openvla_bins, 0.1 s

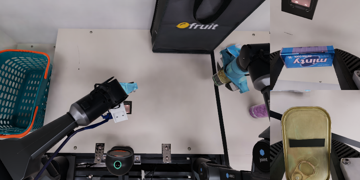R 364 -52 647, 21 14 97, 34 92 -21, 53. L -81 2 632, -10 -1 99, -96 26 -9, 78. Camera 860, 1 -26 -96

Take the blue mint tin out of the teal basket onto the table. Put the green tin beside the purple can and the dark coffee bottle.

137 131 129 128 131 136 32 139 131 129 128 130 133 103
